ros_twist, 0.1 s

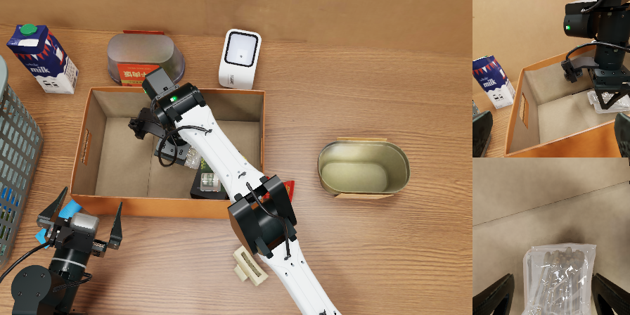R 420 119 40, 4 21 -98, 97 -23 -1, 63. L 242 230 189, 99 -13 -10, -15 -95 -28, 94. Camera 64 -44 923, 36 2 -93, 6 -100 0

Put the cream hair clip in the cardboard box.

right_twist: {linear: {x: 0.000, y: 0.000, z: 0.000}, angular: {x: 0.00, y: 0.00, z: 0.00}}
right_gripper: {position: 0.064}
left_twist: {linear: {x: 0.000, y: 0.000, z: 0.000}, angular: {x: 0.00, y: 0.00, z: 0.00}}
left_gripper: {position: 0.094}
